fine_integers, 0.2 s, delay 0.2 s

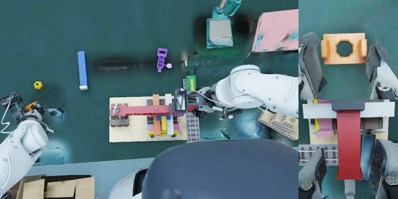R 366 -92 198, 3 51 -86, 100 -5 1, 45. L 446 511 21, 65 30 -70, 42 -91 0, 43. Camera 170 52 1050, 26 -2 -97, -7 -100 0
36573,-9242,19784,-19686,-18786,-5577,4494,44580,51067,2127,-26873,-5967,-11251,4259

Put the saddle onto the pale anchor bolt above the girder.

38234,-6885,20128,-18574,-18969,-6928,7542,44290,50940,3749,-26899,-5965,-11211,0
